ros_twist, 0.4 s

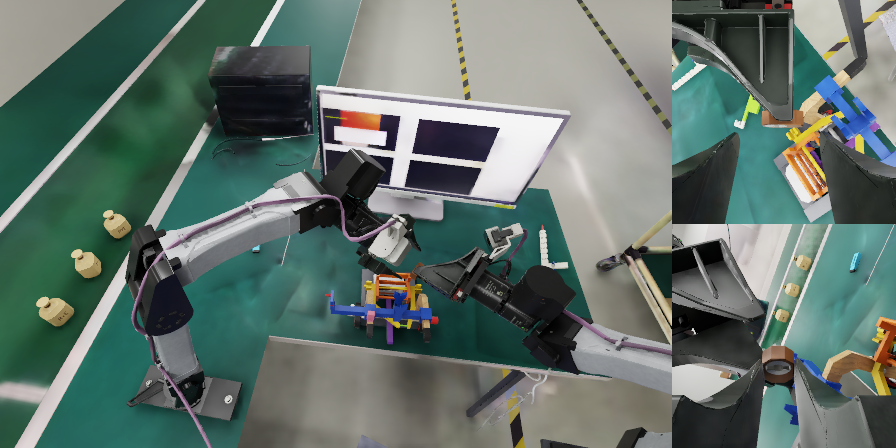R 240 -18 255, 49 87 0, 36 -20 -91, 22. L 242 15 276, -23 -86 -46, -79 44 -43, 59. Camera -141 80 869, 60 11 -79, 18 -98 0

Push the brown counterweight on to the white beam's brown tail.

right_twist: {linear: {x: 0.000, y: 0.000, z: 0.000}, angular: {x: 0.00, y: 0.00, z: 0.00}}
right_gripper: {position: 0.000}
left_twist: {linear: {x: -0.002, y: -0.020, z: -0.018}, angular: {x: 0.00, y: 0.00, z: 0.00}}
left_gripper: {position: 0.059}
